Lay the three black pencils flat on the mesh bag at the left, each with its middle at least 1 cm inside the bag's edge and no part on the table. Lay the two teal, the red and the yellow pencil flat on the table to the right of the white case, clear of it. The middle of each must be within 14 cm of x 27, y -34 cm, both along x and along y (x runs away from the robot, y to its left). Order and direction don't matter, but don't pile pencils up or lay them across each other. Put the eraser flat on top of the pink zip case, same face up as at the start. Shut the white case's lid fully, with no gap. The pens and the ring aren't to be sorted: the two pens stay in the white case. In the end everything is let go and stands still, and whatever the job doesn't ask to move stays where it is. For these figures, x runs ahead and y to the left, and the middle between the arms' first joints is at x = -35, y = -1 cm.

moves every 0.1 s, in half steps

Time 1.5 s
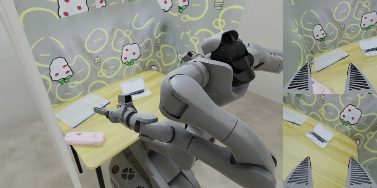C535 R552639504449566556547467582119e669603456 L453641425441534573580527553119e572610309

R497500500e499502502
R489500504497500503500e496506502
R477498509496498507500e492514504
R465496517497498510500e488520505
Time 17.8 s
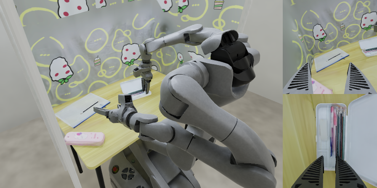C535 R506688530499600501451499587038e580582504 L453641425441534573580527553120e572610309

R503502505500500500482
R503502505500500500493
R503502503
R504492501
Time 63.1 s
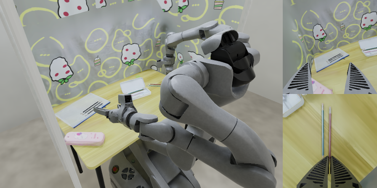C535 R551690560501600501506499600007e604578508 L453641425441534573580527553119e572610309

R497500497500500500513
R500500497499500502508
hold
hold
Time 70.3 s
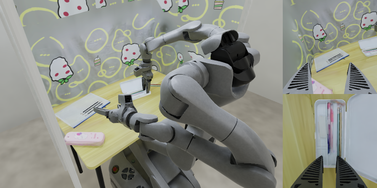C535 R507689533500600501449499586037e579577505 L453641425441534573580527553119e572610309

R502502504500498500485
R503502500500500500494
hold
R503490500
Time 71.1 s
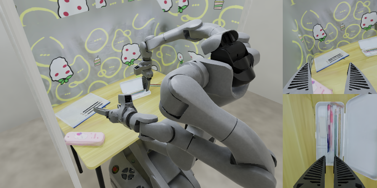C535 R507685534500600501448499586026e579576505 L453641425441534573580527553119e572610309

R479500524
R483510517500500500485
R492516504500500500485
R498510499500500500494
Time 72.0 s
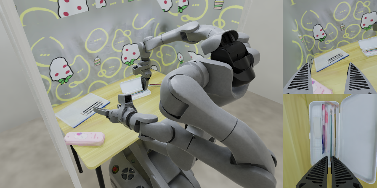C535 R505687537500600501448499586010e576578503 L453641425441534573580527553119e572610309

R496504502
R497504500
R497504500
R498506499
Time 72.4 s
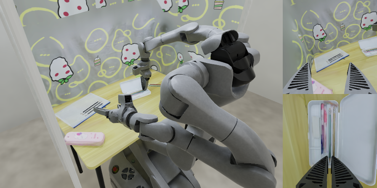C535 R504689537500600500448499586010e575579503 L453641425441534573580527553119e572610309

R498506499
R497506500
R497504500
hold
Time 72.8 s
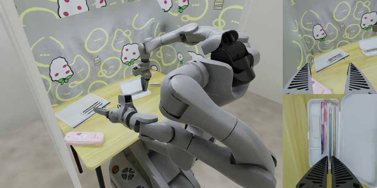C535 R504690537500600500448500586010e575580503 L453641425441534573580527553119e572610309

R497502500
hold
Re497490500
Re497490500
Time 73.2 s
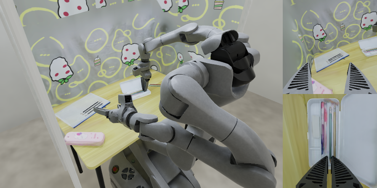C535 R504690537500600500448500586010e575580503 L453641425441534573580527553119e572610309

R496500502502498501495
R496500502502500501495
R498500499500500500495
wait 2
R500500500500500500507
hold
R498488499
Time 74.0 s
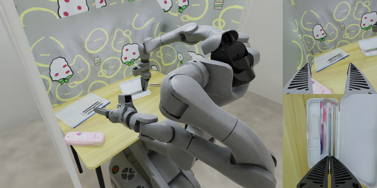C535 R504690538499600501448499585005e575578503 L453641425441534573580527553119e572610309

R497476497
R502452504
R508434509
R540428531500514500500
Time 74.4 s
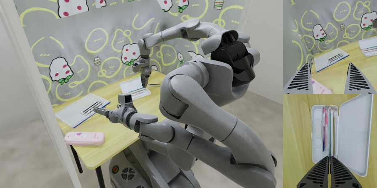C535 R505681538499600500449500586005e578573504 L453641425441534573580527553119e572610309

R569432545500528500500
R598442561501540498500
R611450567502542501500
R620468572502544501500
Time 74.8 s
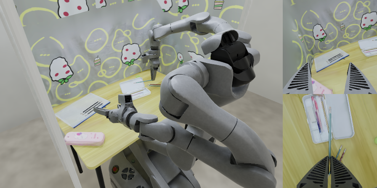C535 R524671549500600500472500596005e590567508 L453641425441534573580527553119e572610309

R624484573502544501500
R624500573501544498500
R623506572500544500500
R588546553500532500500
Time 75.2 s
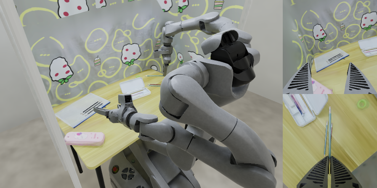C535 R547671563500600501501499600005e602568508 L453641425441534573580527553119e572610309

R558588530500518500500
R525588508
R510572501
R500552500
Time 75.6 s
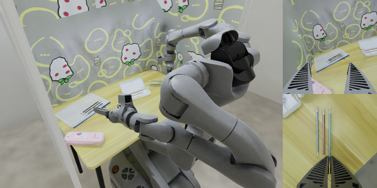C535 R553686565500600500507500600005e603576508 L453641425441534573580527553119e572610309

R498540499
R494520500
R494506500
R495498503502500501514
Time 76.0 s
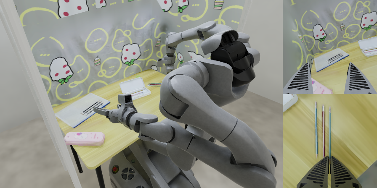C535 R553690565501600500506500600007e602579508 L453641425441534573580527553119e572610309

R496498502502500501513
R496498499500500500508
R496498502
hold
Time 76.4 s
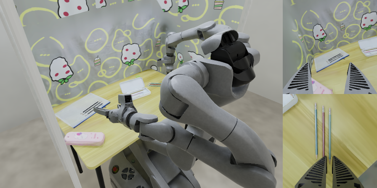C535 R552690565500600500507499600017e602579508 L453641425441534573580527553119e572610309

hold
R500474500
R498450499
R476450485500490500533
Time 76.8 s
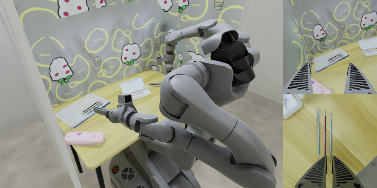C535 R551685564500600500505500600024e602576508 L453641425441534573580527553119e572610309

R452462470500480500533
R432480453500472500517
R420492446501470498500
R416498442501468498500
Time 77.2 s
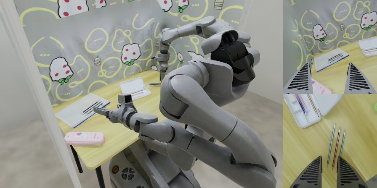C535 R537681555500600500487500599048e598572508 L453641425441534573580527553119e572610309

R413498445502468501500e460506498
R410496445502466501500e457508495
R418506436498468499500
R413504435498468499500
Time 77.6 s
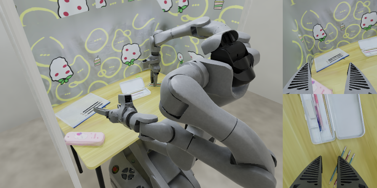C535 R520680544500600501466499594048e589573507 L453641425441534573580527553119e572610309

R414502438500468500500
R425504450500472500500
R438508458500476500500
R464518475500486500500
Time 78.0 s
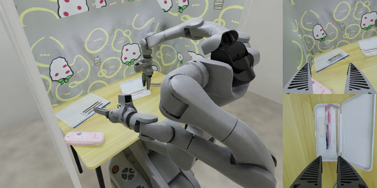C535 R507682534499600501450499586048e580574505 L453641425441534573580527553119e572610309

R485526487
R496518499
R497506500
hold
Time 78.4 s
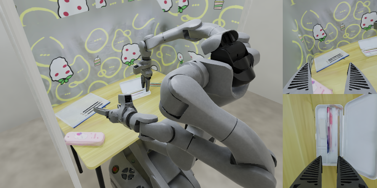C535 R506684533500600501449499586048e579576505 L453641425441534573580527553119e572610309

hold
R496512502
R492524504
R496522502
R498514499
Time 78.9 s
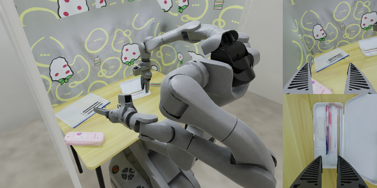C535 R505688534500600501449499586049e578578504 L453641425441534573580527553119e572610309

R499508502
R499506502
R499504502
R497504500
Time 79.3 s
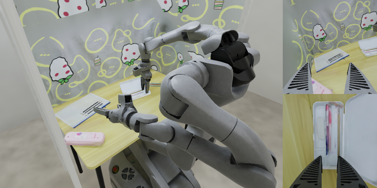C535 R505688534500600501449499586049e578578504 L453641425441534573580527553119e572610309

hold
hold
hold
hold
R503502500500498500483
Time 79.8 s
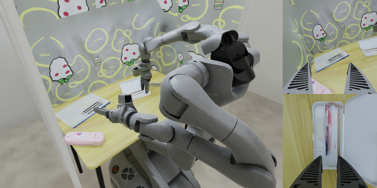C535 R505689534499600501449499586044e577578504 L453641425441534573580527553119e572610309

R504502498500498500483
R505502497498500499493
R506500500
R505490497
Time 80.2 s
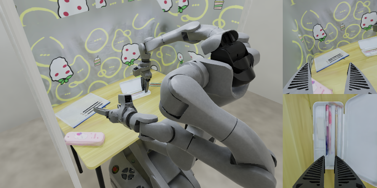C535 R505688534499600501448499585031e578578504 L453641425441534573580527553119e572610309

R505478497
R504478501
R503484503
R496496517
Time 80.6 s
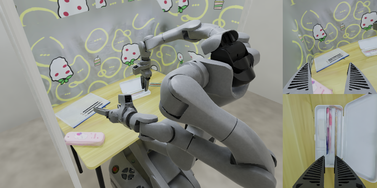C535 R504685534499600501448499585031e578577504 L453641425441534573580527553119e572610309

R487502534
R492512525501500498481
R502518504501500498481
R506514500501500498492
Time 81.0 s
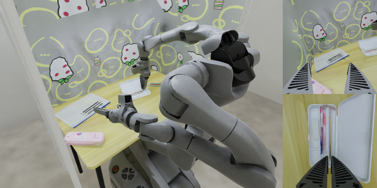C535 R502686538499600501448499586010e575578503 L453641425441534573580527553119e572610309

R506508500
R506504500
R506502500
R506502500
R504502501
R504502501
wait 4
R500500503497498500500
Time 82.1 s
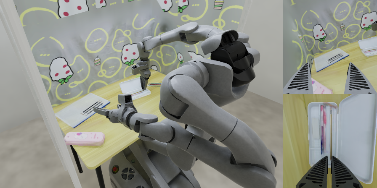C535 R503687538500600501448499586010e575579503 L453641425441534573580527553119e572610309

R499502507
R499506507
R499508502
R500508500
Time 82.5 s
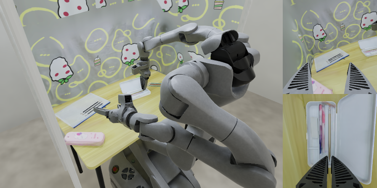C535 R503688539499600500448499585010e574580502 L453641425441534573580527553119e572610309

R501508498
R501508498
R500508500
R499506502
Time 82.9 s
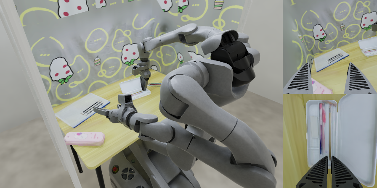C535 R503689538500600500448500585010e574580502 L453641425441534573580527553119e572610309

R499504502e496492499
R497504500e497490500
R493498502
R494498500
